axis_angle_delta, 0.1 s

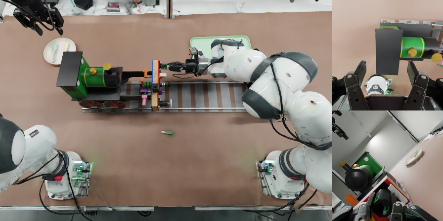R 490 40 152, 1 100 -1, 73 -1 -68, 28. L 440 454 458, -1 0 -100, 3 -100 0, 70. Camera -92 21 1039, 35 1 -94, 0 -100 -1

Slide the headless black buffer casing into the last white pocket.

right position: 0.0 0.1 -0.9; rotation: 0.83 0.46 0.32 0.4; gripper: 0.0
left position: 0.0 0.0 0.0; gripper: 7.0
